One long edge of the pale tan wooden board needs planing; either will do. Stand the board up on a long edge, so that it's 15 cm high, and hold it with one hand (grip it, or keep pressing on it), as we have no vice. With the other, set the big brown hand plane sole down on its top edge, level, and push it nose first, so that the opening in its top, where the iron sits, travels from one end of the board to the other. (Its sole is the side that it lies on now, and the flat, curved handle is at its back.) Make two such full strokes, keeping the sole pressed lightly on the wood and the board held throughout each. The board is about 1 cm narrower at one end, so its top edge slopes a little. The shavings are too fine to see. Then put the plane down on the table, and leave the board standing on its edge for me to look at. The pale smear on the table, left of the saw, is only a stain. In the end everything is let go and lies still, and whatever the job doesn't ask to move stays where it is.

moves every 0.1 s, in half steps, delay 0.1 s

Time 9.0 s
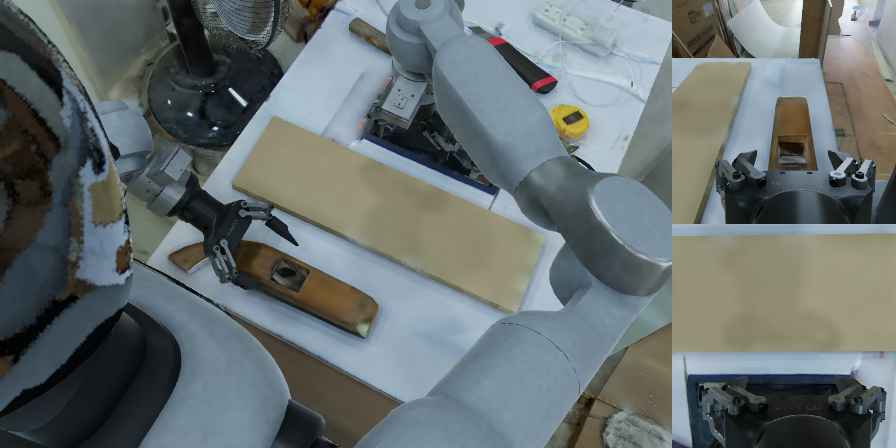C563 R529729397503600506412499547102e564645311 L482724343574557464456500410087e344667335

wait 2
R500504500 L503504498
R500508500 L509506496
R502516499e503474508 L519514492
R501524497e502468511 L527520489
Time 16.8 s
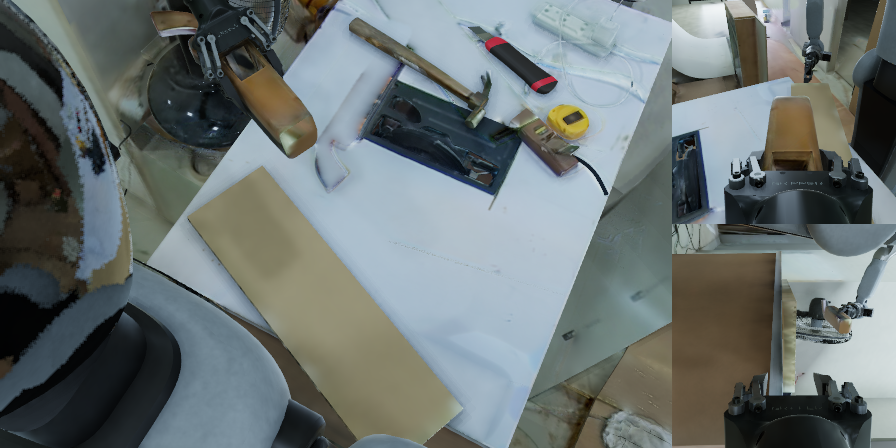C563 R536736280460500592501400500056e577646209 L476684388549558435420500440064e373613383

R470496544
R468494553503498501500
R473494549e493510493
R478496546e492508491
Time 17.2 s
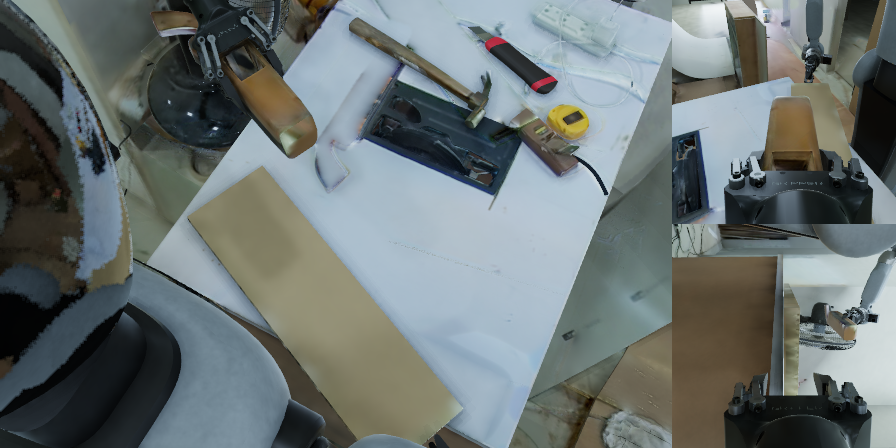C563 R530736288458500591500400500056e578646209 L476684388549558435420500440064e373613383

R487498531500500500460
R490498521500500500460
R496498512500500500460
R498498508500500500474
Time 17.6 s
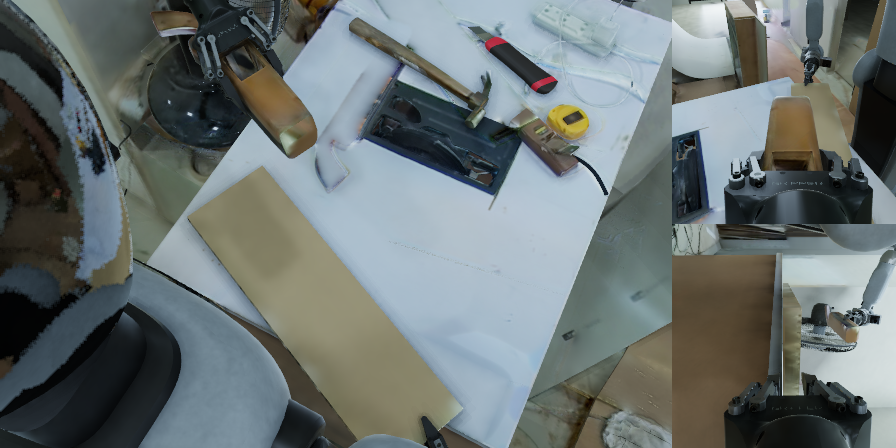C563 R527736293458500591500400500023e577648208 L476684388549558435420500440064e373613383

R499498506500500500482
R499498506500500500481
R501498504500500500481
R501498504
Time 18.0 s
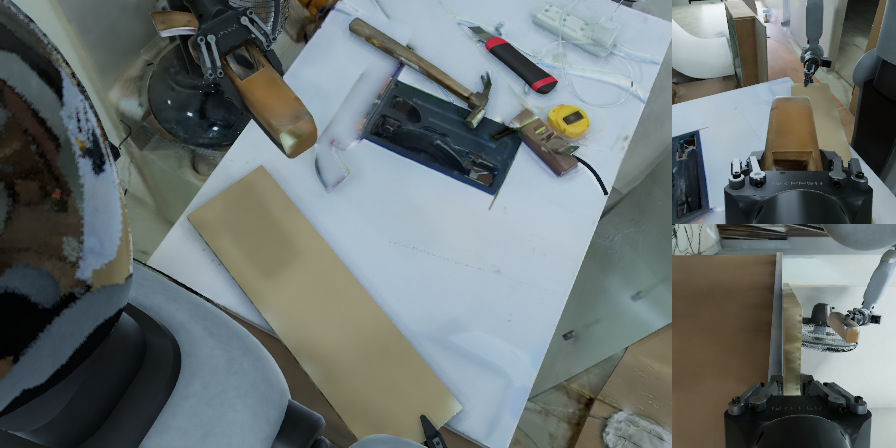C563 R527736294458500591500400500019e577648208 L476684388549558435420500440064e373613383

hold
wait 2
R501492502497500502490
R503484501493502504490
R503466501485502510490
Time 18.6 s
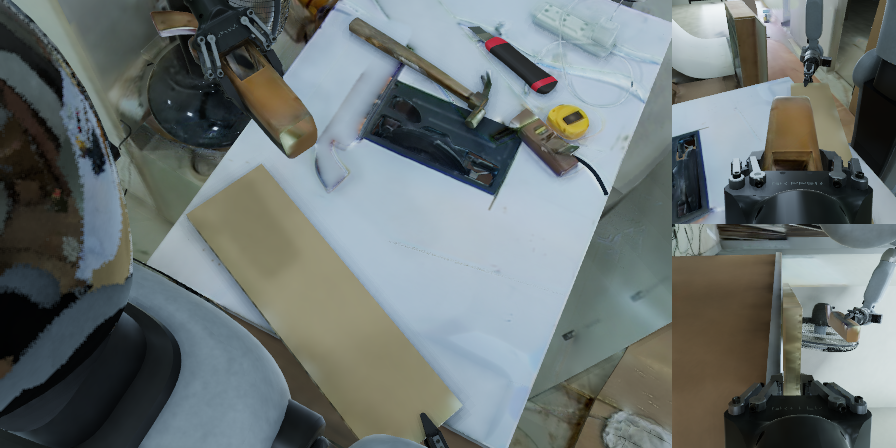C563 R527735294458501591501400502019e577645208 L476684388549558435420500440064e373613383

R504452499478502517490
R506434501471502522490 Le506480501
R504422502467502522490 Le507478500
R502416506465504523490
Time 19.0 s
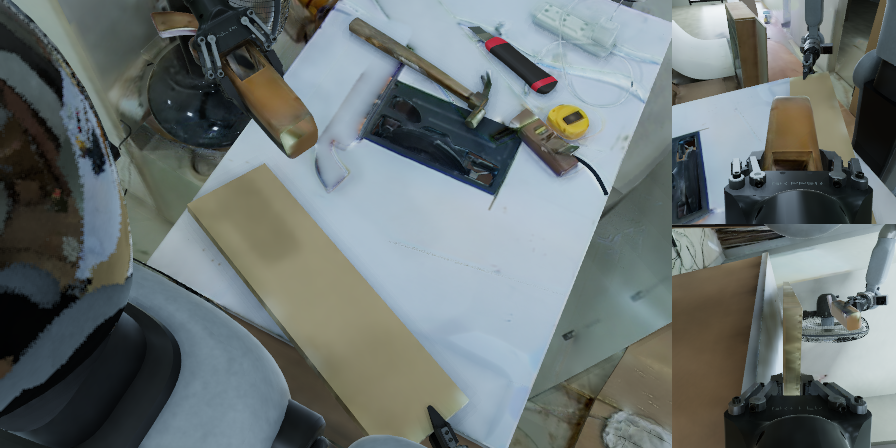C563 R529725295458512590514403519019e580629207 L476684388549558435420500440064e373612383

R501418509466504525490
R500420514466506525490
R501420516465506523490
R502430518468508524490 Le507478500
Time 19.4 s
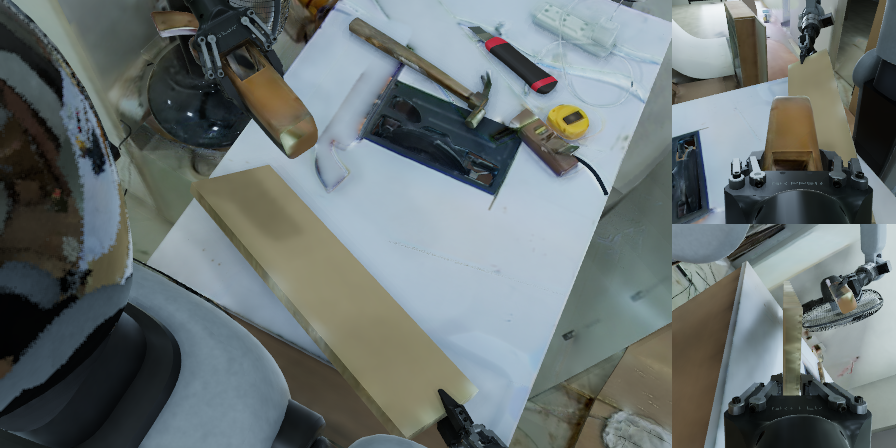C563 R530710297458528587532415543019e580603208 L476684388549558435420500440064e374611383

R504440517471508524490e482398534 Le508476502
R507456514472508531490e489424538
R509470511473508532490
R511486509476508533490
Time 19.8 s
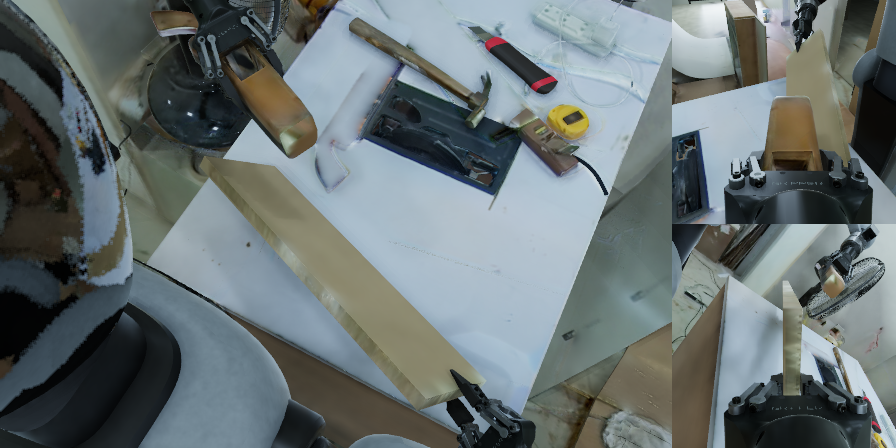C563 R532700299457538582551435557019e577585213 L476684388549558435420500440064e375608383

R513496508479508533490
R518514505483508536490 Le508480502
R523528502484508537490 Le510478501
R526546499488506539490 L498504501
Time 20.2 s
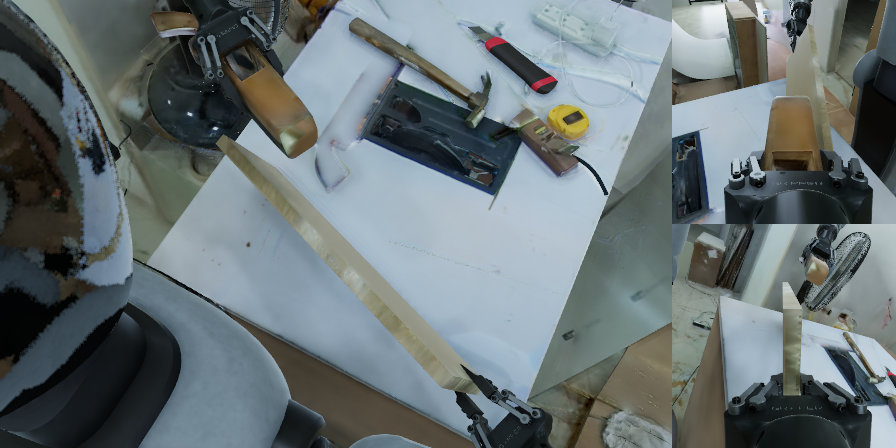C563 R535701300453540579568459561019e577585214 L476684388549558435420500440064e375607383

R528558503489506545490e446684339 L498508501
R525572512492506556490e466708384 L501514502
R521582517493504562490e484720426 L502518503
R514584522496500563490e489720455 L501522502
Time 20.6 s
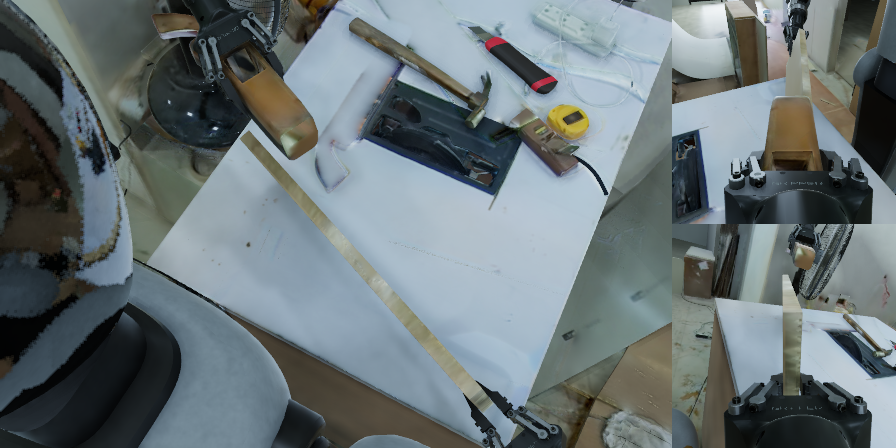C563 R540708297453539579577474559019e570599196 L476686388549558435420500440064e376607384

R508584523498496562490e496714479 L499524503e519490507
R503576527501492555490e501692497 L499524503e522488507
R500568529503490548490e501676509 L502522503501502502490
R497552528506490537490e493654507 L503518505
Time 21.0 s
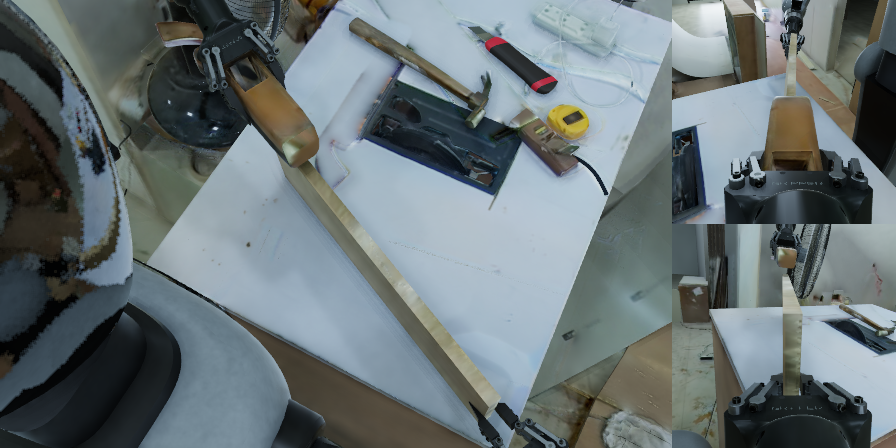C563 R543718297449532580582491556019e567619189 L477690388549558435420500440064e379606385

R493540526508490526490e481632503 L502518503
R493524522507492517490e473604496 L498512504
R498510516506496508490e470568491 L498508504
R506502508 L499506503
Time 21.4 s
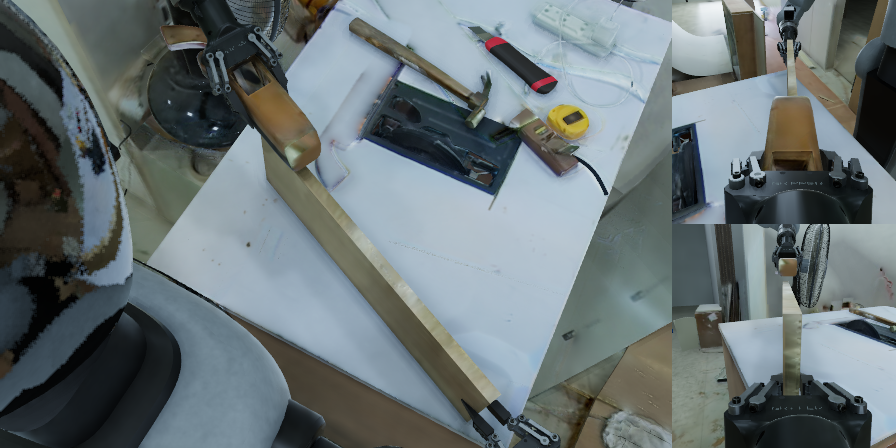C563 R542724299441522578580501560019e563637188 L477693389548558435420500440064e380607385

R507504503 L498504501
R506504501
R504504499
R504504499
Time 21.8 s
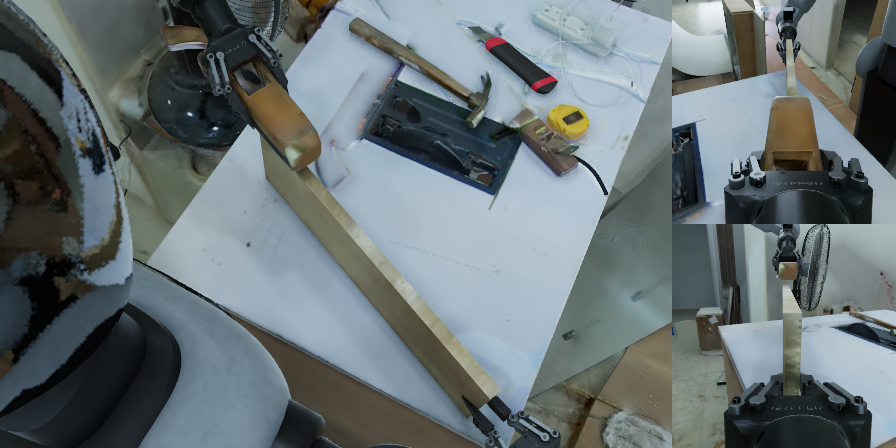C563 R542724300441521578580500560019e562641187 L477693389548559435420499440064e381607386

R504504499
R504504499
R504504499
R503502498
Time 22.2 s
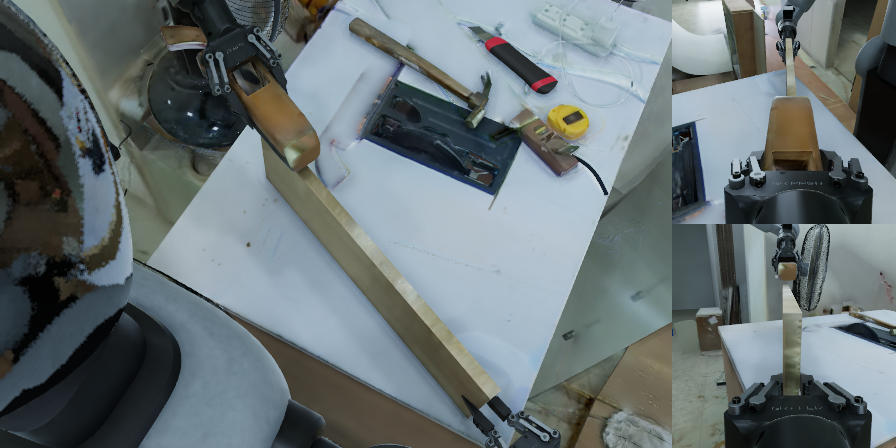C563 R542724300441521578580500560019e562641187 L477693389548559435420500440064e381607386

R502502499
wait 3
L499504498
L497510499
L500512493
L506514487
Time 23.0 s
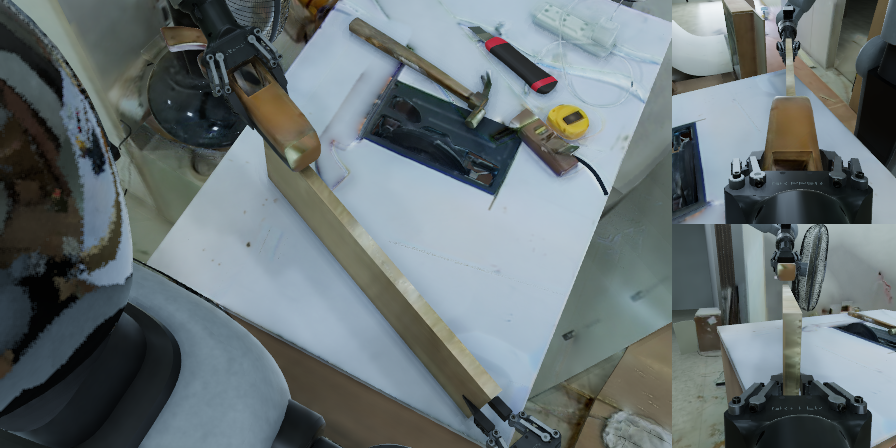C563 R543724300441521578580500560019e562641187 L477694389548559435420500440064e381607386

L517518472
L524526460
L533520442
L541512432
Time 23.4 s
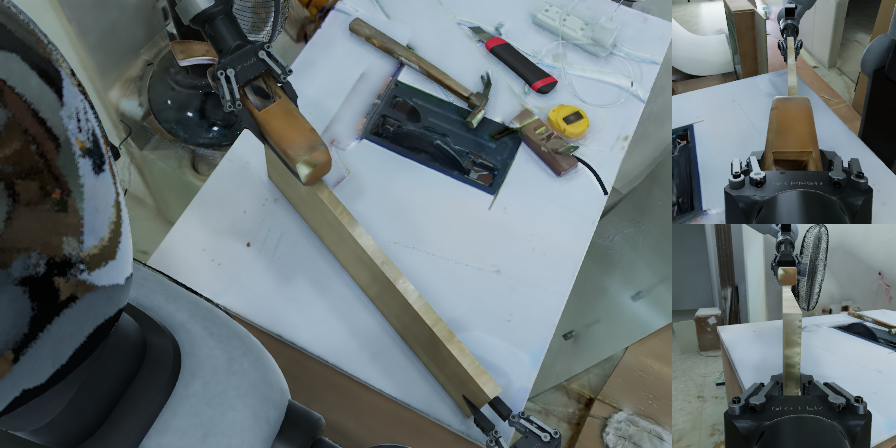C563 R543724300441521578580500560019e562641187 L483697383550558436421501439064e382607386

L547510418
L548510413
L547510411
L547510411e516514506
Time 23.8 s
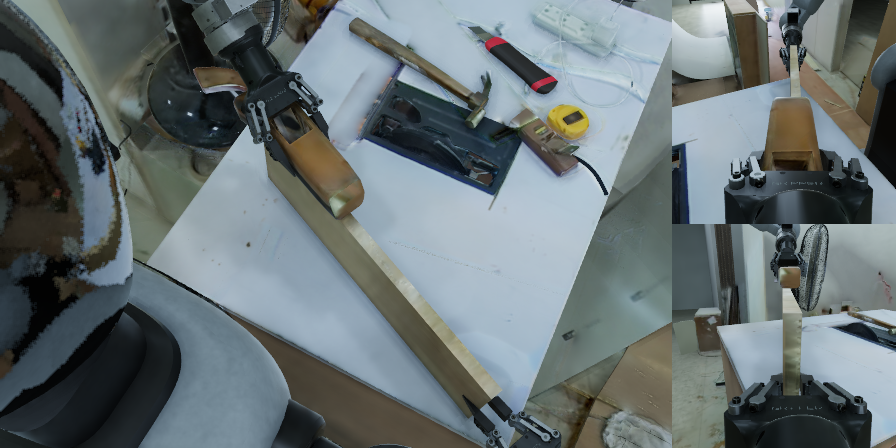C563 R543724300442521578580500560019e562641187 L493697370550558436421501439064e385606387

L548510413e517520508
L548510413
L548510413
L548510413
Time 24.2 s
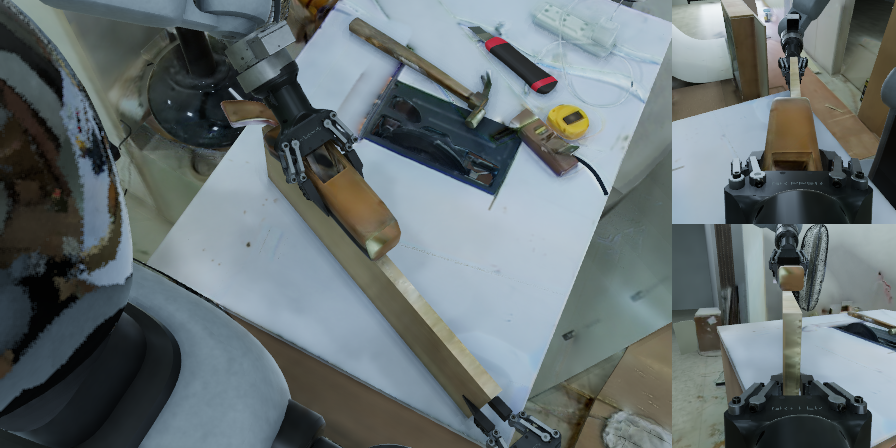C563 R543724300442521578580500560019e562641187 L505697354550558436420501439064e390608388

L548510413e538524511
L546510414e538532511
L546510414
L549510415
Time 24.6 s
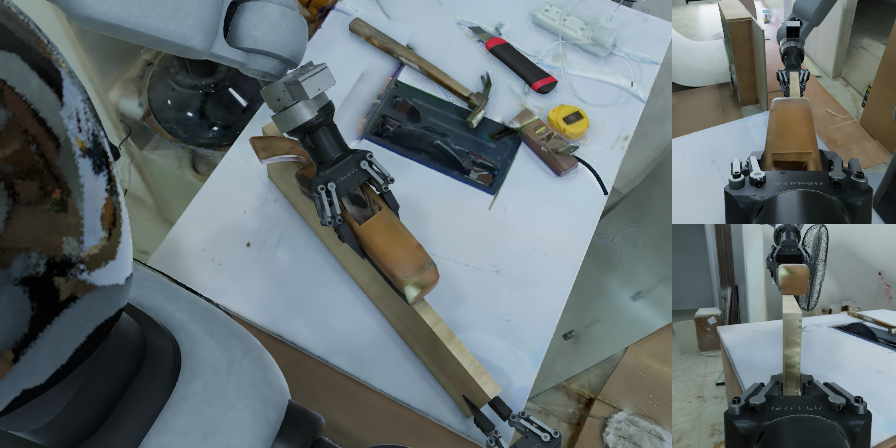C563 R543724300442521578580500560019e562641187 L516698338549558436420500439063e399611390

L549510415
L547510416e555534504
L548512417e556542501
L548510417
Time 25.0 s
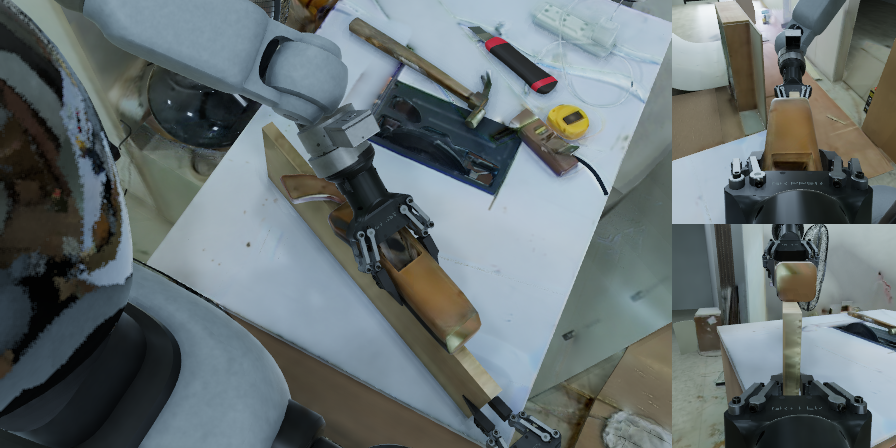C563 R543724300442521578580500560019e562641187 L528698322549558435420500440063e411615391

L549512419
L548512420
L550510421e567544489
L552510422e564552484
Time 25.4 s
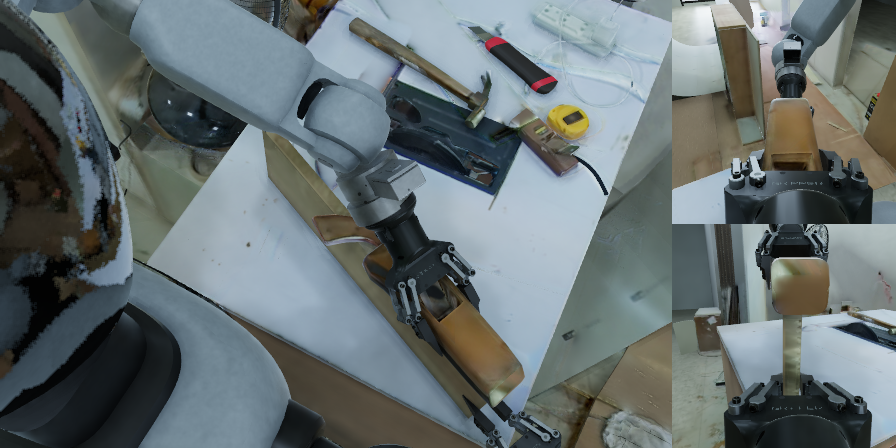C563 R543724300442521578580500560019e562641187 L539698306549558435420500440063e425620390

L553510421
L553510424
L547510433
L542510441e552548473
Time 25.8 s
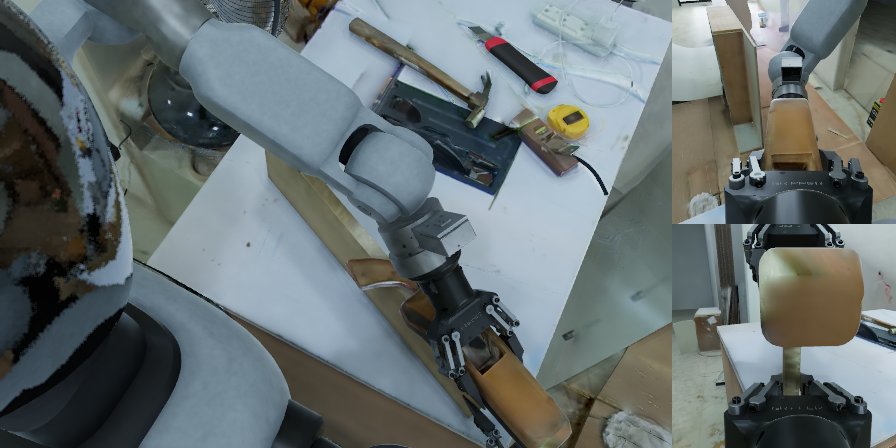C563 R543724300442521578580500560019e562641187 L551698290548558435420500440063e439627385

L533510456e536548478
L525510466
L517510482
L509510489
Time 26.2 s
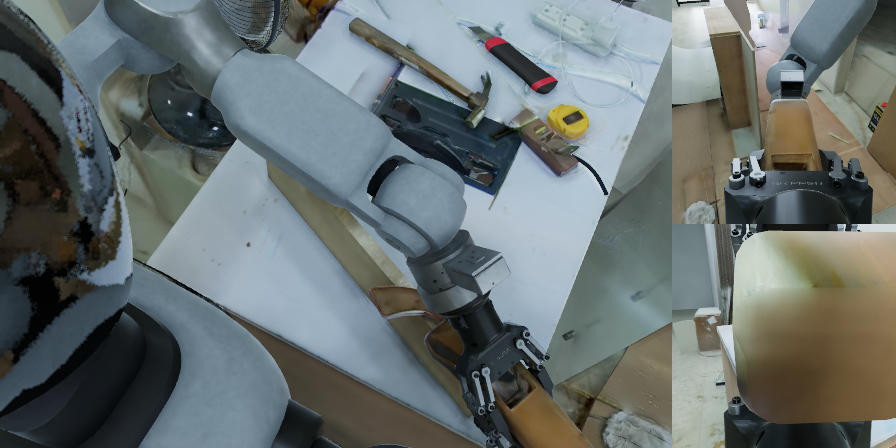C563 R543724300442521578580500560019e562641187 L557699281548558434420500440063e447633381

L502508496
L499508498
L497496499499500498490
L497484499
L489476512
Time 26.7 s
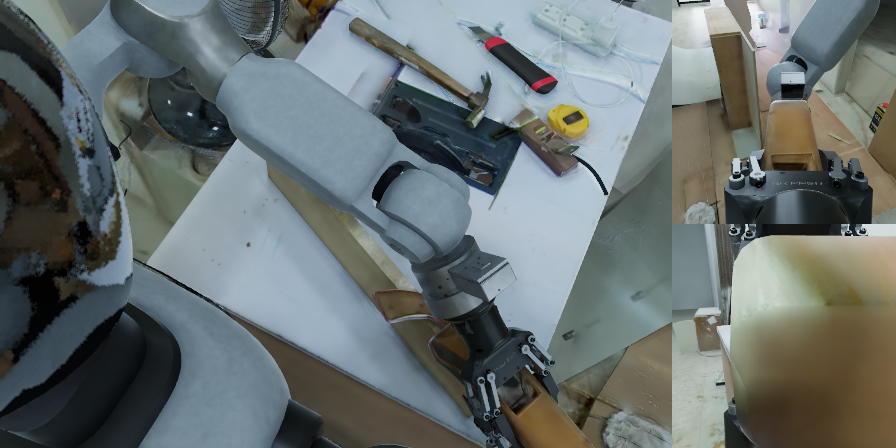C563 R543724300442521578580500560019e562641187 L558699280548558435420500440063e448633381

L484470520
L466478547
L448482563e425496531
L438488584e404498533
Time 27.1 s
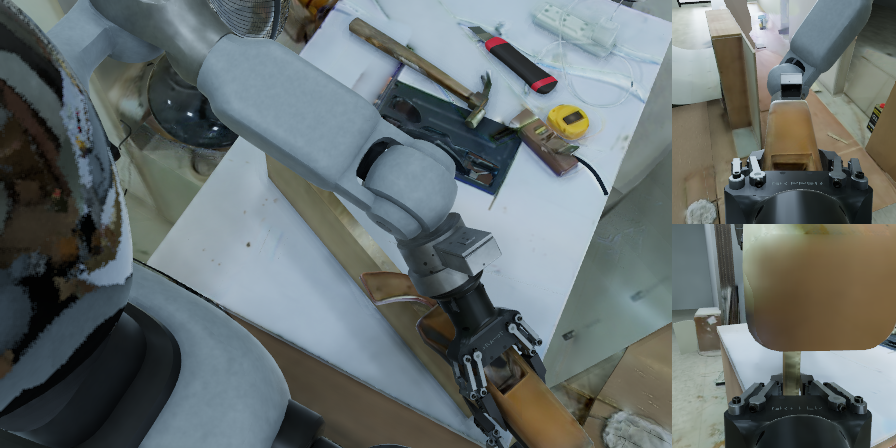C563 R543724300442521578580500560019e562641187 L553694287548558434420499440063e441631384

L434492588
L429494588
L430496590
L429498591e397500508
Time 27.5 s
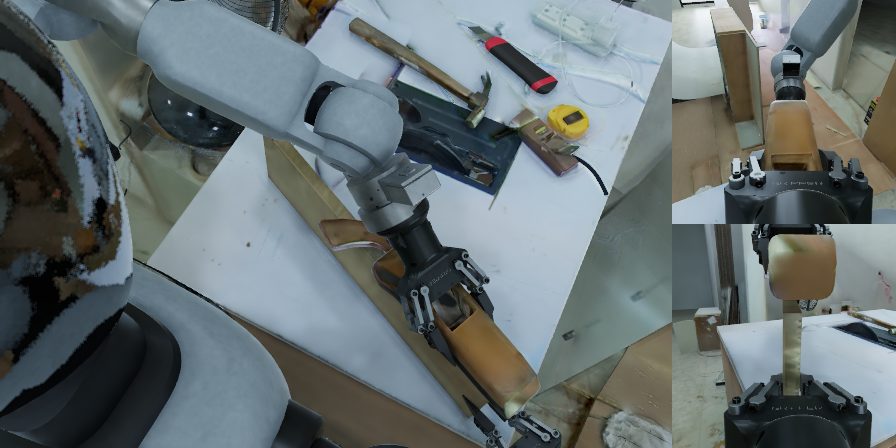C563 R543724300442521578580500560019e562641187 L539693306549558434420499440063e421629390

L430498593e398508503
L431496592
L433494590
L432496596
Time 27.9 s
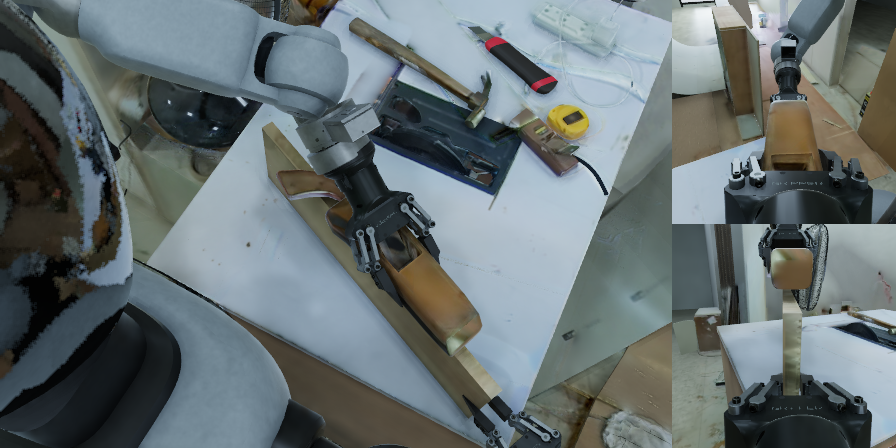C563 R543724300442521578580500560019e562641187 L524693324548557434419499441063e401628390

L431500599e421506486
L431500599e426512482
L433498598
L432498600
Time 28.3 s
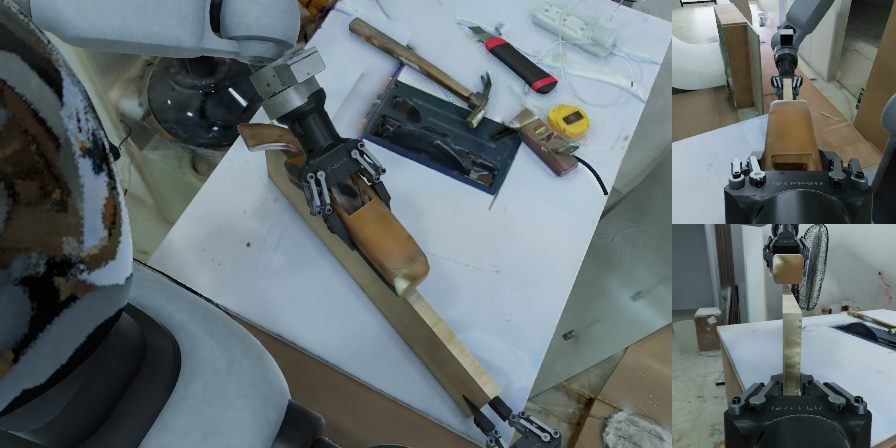C563 R543724300442521578580500560019e562641187 L510692343548557434419500441063e386627388

L432500600
L432500603
L432502603e463510484
L430502604e469512487
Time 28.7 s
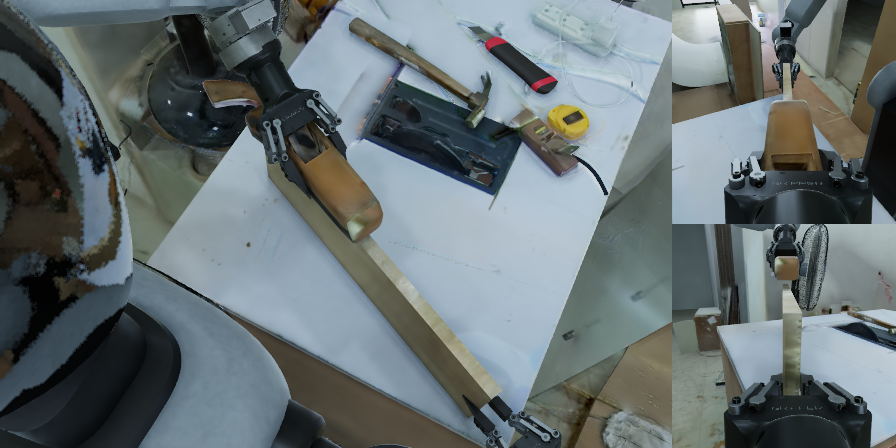C563 R543724300442521578580500560019e562641187 L496691362548557433419500441063e377626385

L432500603
L436500595
L441500588
L458502564
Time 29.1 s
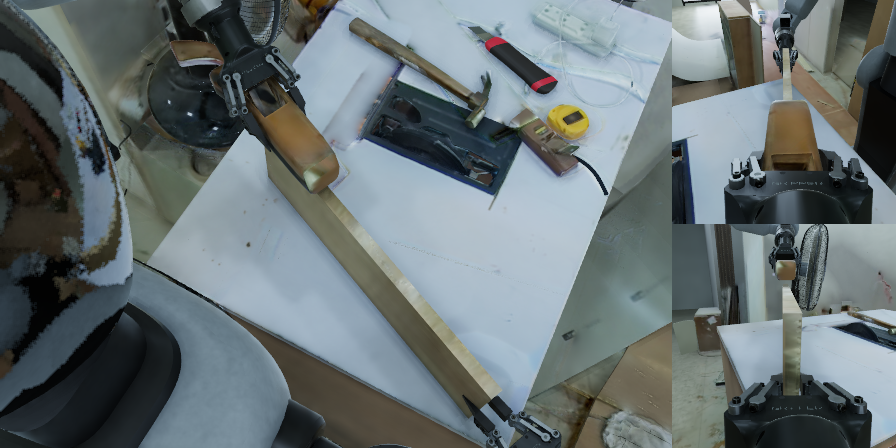C563 R543724300442521578580500560019e562641187 L482692380548557434419500442063e373627383

L472506545
L487504521
L496502508
hold
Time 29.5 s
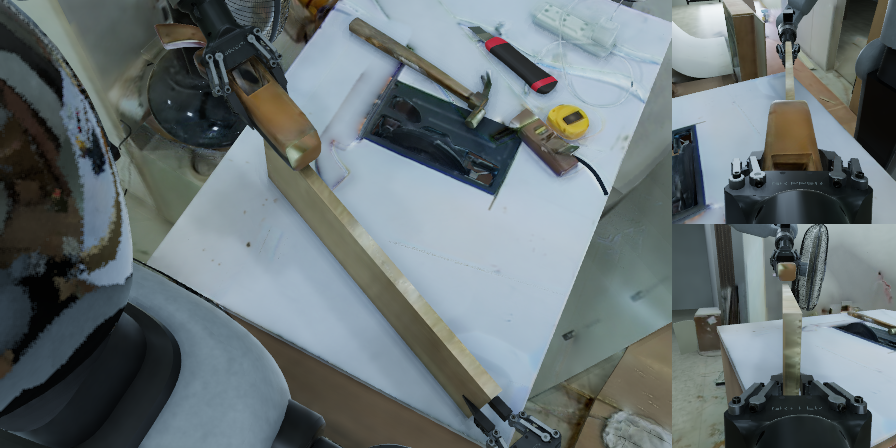C563 R543724300442521578580500560019e562641187 L477692388549558435420500440063e373627383

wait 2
L500504500497500499490
L498510501496500498490
L502514496
L508512490
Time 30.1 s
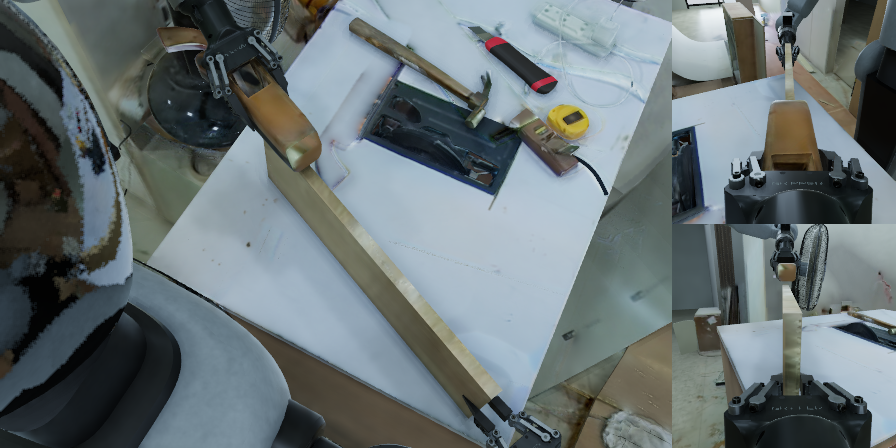C563 R543724300442521578580500560019e562641187 L477694388549556433420500440063e374628383

L521516474e505486504
L527526461e508488504
L536518442
L542510433
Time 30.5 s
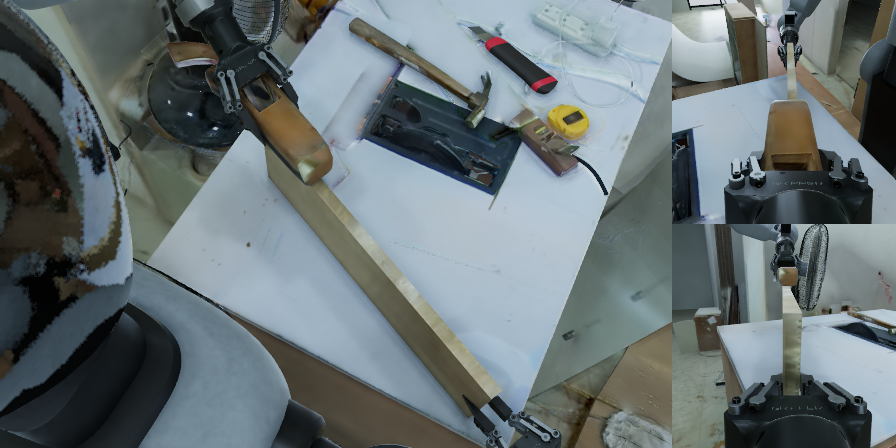C563 R543724300442521578580500560019e562641187 L482696383550556434420500440063e375627384

L546510421
L549510415
L550510413
L549508412
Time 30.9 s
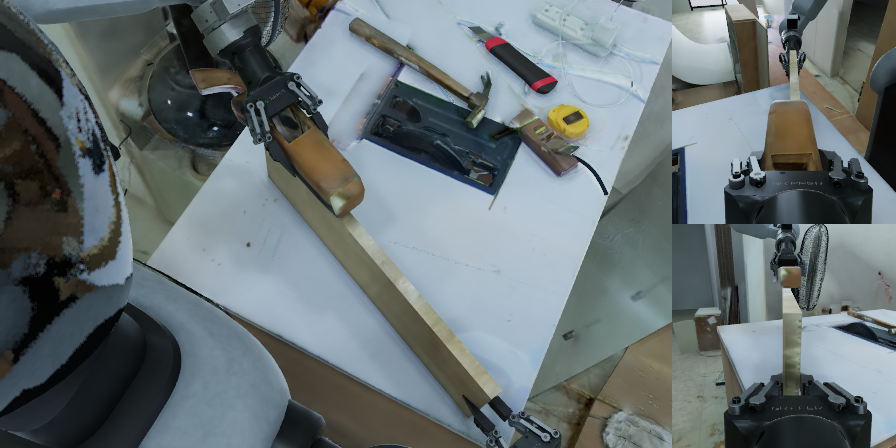C563 R543724300442521578580500560019e562641187 L493697369551556434421501439063e377627384

L550510413
L550510413
L550510413e531530506
L549510415e535536506
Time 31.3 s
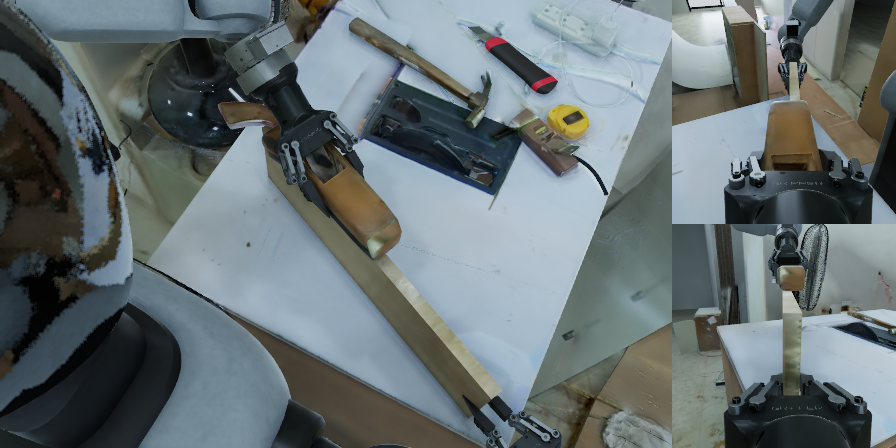C563 R543724300442521578580500560019e562641187 L505697353550556434420500439063e382629386

L550508413
L550510416
L550510416
L550510416
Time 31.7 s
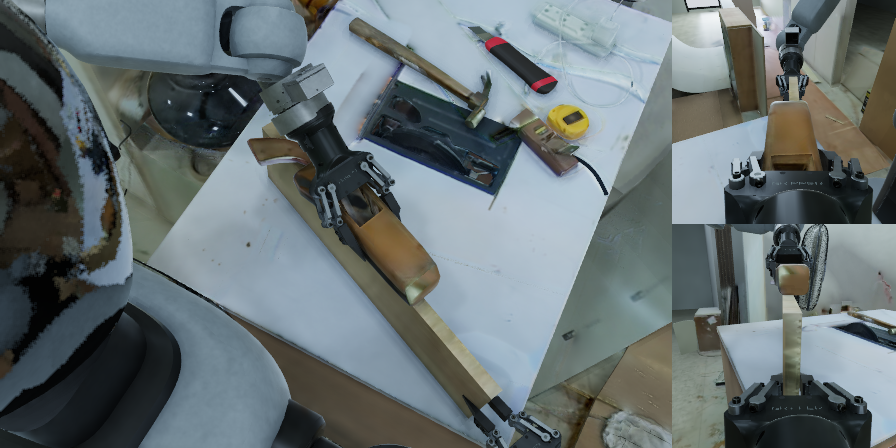C563 R543724300442521578580500560019e562641187 L517697337550556434420500440063e391635388

L550510416e555542499
L548510417e557548496
L551510418
L552510420
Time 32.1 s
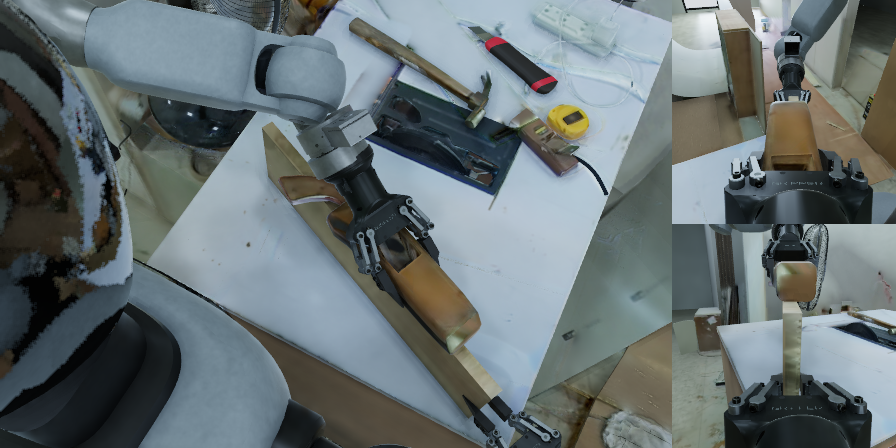C563 R543724300442521578580500560019e562641187 L528697322550555434420500440063e403641388

L551510418
L549510419
L552510422
L553510424
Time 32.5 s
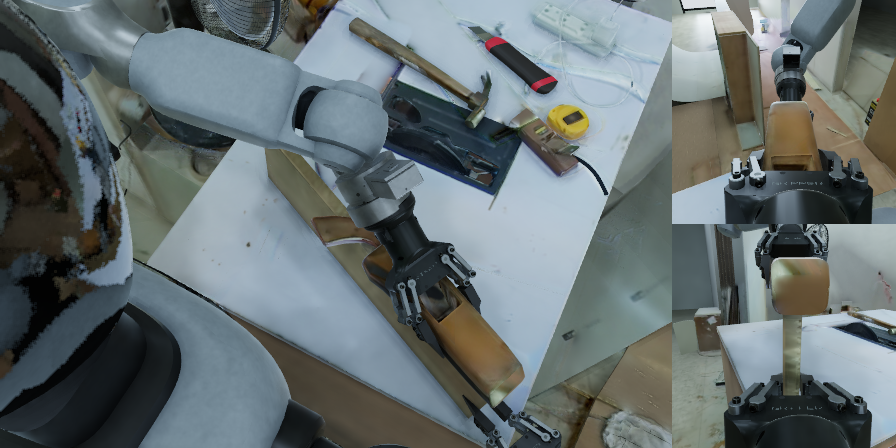C563 R543724300442521578580500560019e562641187 L540698305550556433420500440063e417646386

L553512424
L553512424
L548512432
L542512441
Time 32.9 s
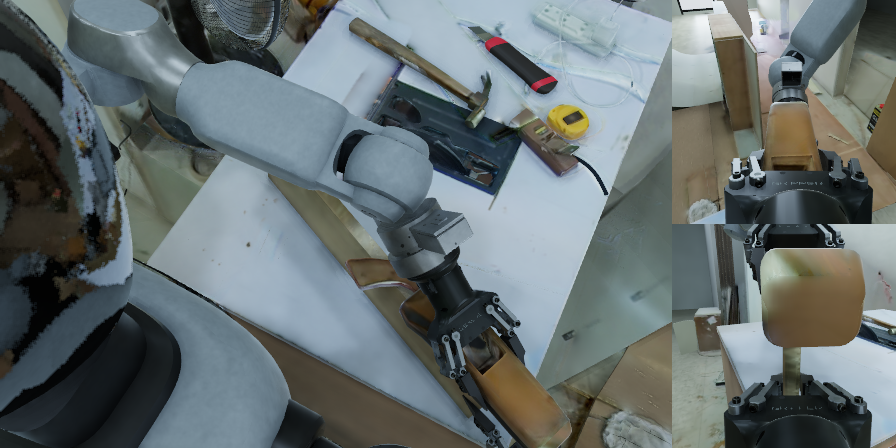C563 R543724300442521578580500560019e562641187 L551698290550555433420500440063e433650382

L533512456
L525510466
L516510480e527480497
L508510487e521472503
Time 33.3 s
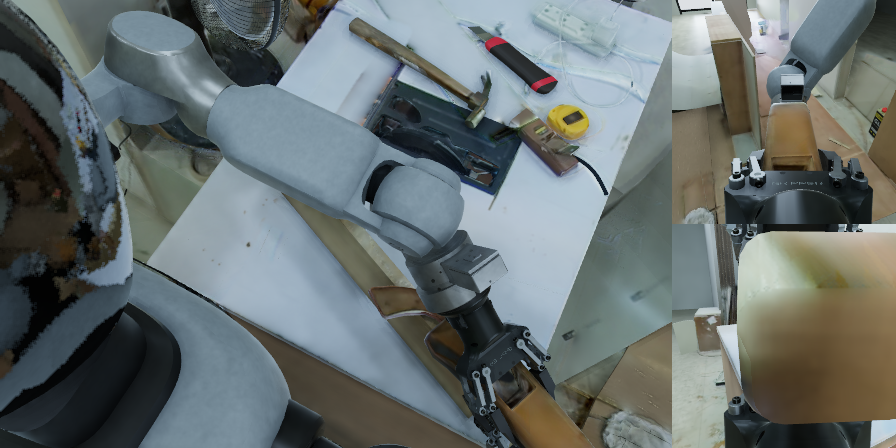C563 R543724300442521578580500560019e562641187 L558698281550555433420500440063e442652378

L502510499
L500510500
L498508501
L498508501
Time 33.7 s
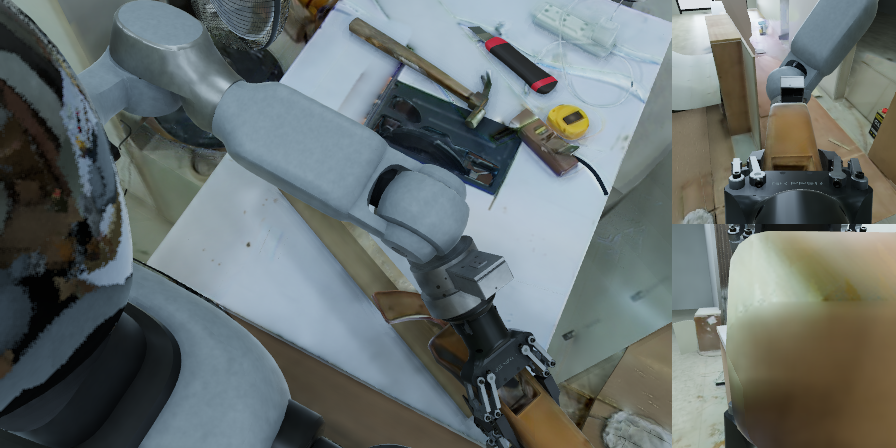C563 R543724300442521578580500560019e562641187 L558698280549555433420500440063e444648379

L498508501
L498508501
L498508501
L498508501
L498508501
L498508501
L499508503
L499508503
L498508501
L499504503
L499500503
L501490512
L503480522e500462514
L512472550e493452519
L522466572
L529474594
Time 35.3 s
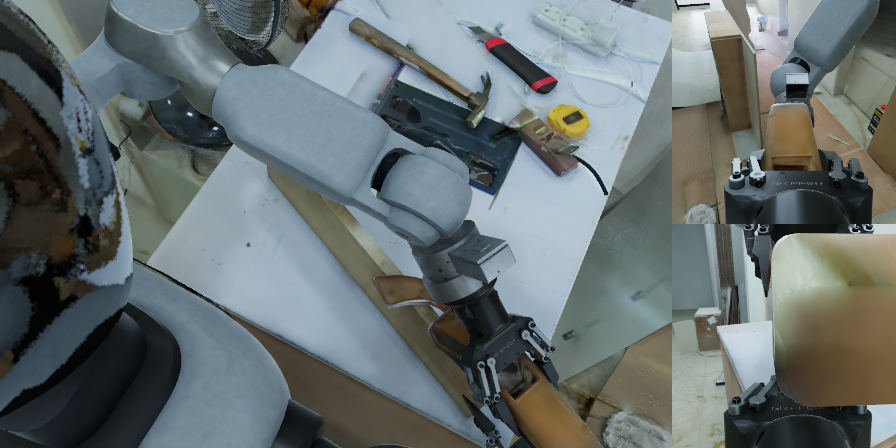C563 R543724300442521578580500560019e562641187 L559697286548557434419499441063e444643381

L533478603
L527494609
L521506606498498497490
L504528596e474520505
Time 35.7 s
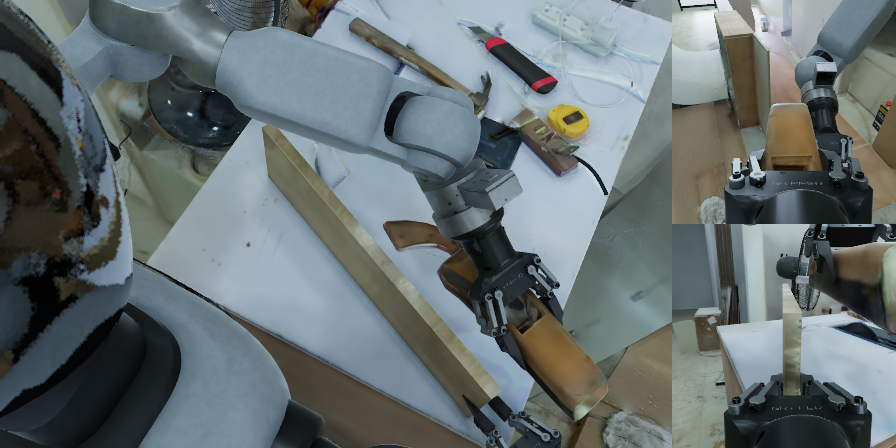C563 R543724300442521578580500560019e562641187 L562697305548557433419499441063e441639383

L495540590e471530503
L483552583
L481554580
L481566568496498498490
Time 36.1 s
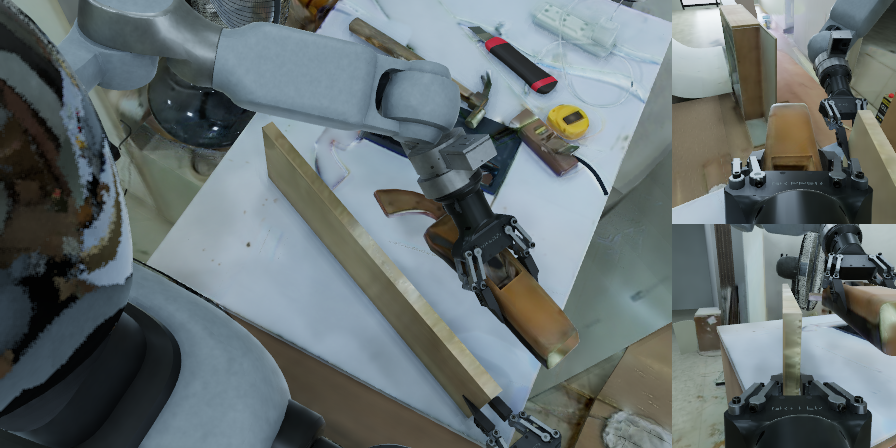C563 R543724300442521578580500560019e562641187 L560708323548556433419500441063e436644383

L486570558
L491572537
L499570524e500552478
L505552504e504548478
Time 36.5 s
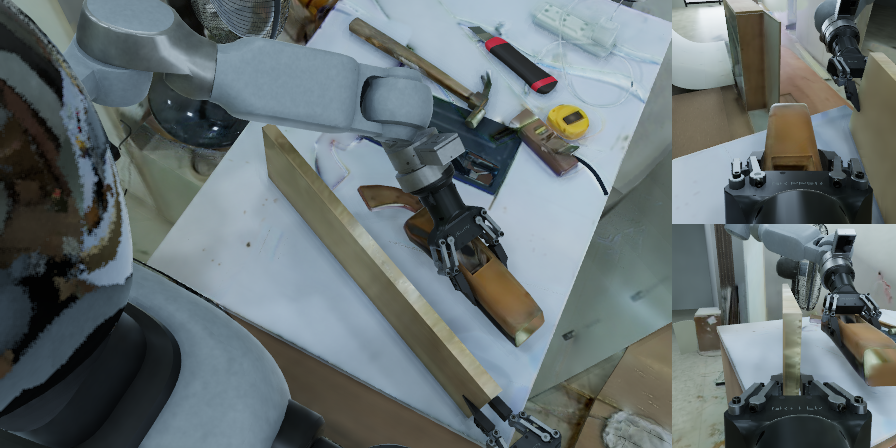C563 R543724300442521578580500560019e562641187 L556725333549556433420499441063e434650382

L509534499
L513512501
L510506501
L506498498
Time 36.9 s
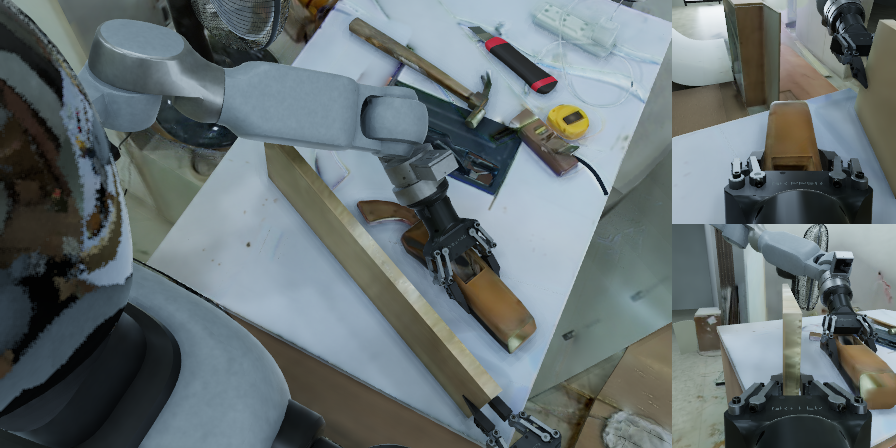C563 R543724300442521578580500560019e562641187 L556734333549555433420499440063e435657378

L503498498
L502498499
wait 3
R502502499500500500533 L502500499499500498526
R502502499500500500533 L502500499499500498526
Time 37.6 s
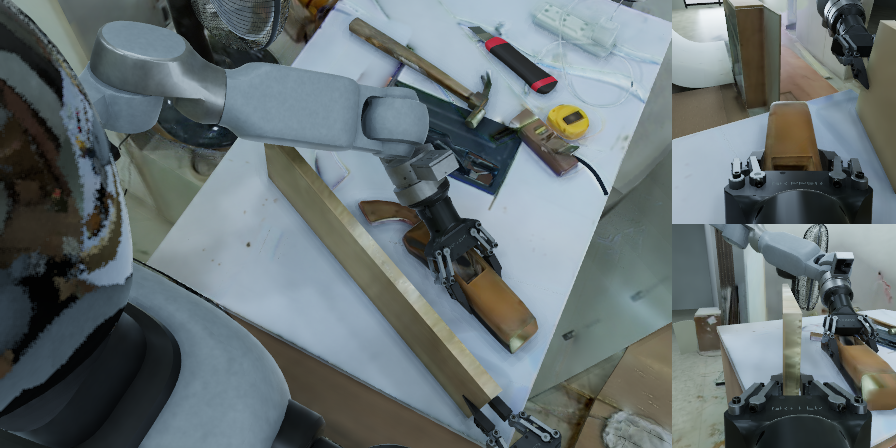C563 R543724300442521579580500559021e561641187 L556734333550555433420500440064e435657378

R497498499500500500529e466530482 L500498500500500500523
R493494500502498499511e453538476 L499494503500500500507
R503488498 L497488507
R511492491 L493484512
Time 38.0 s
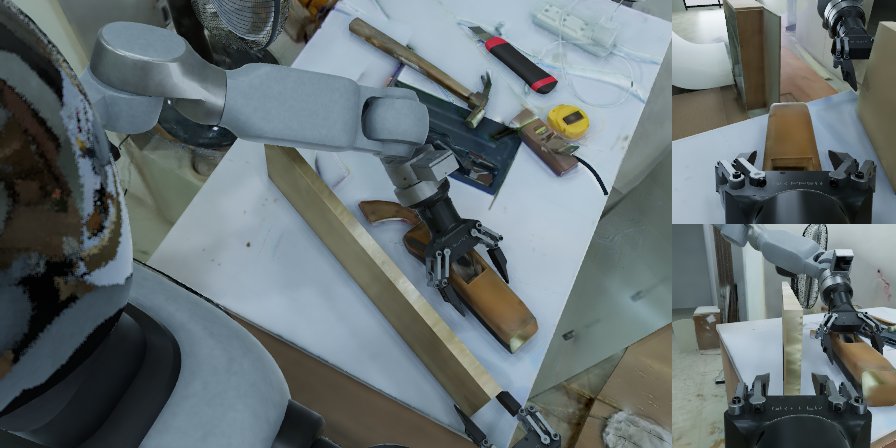C563 R543724300442521579581500559051e556644184 L556733333550554432420500441087e435657378

R519492471e456522477 L486468522
R526488456e444526470 L479456526
R540482449 L475436534
R543478442 L473426535
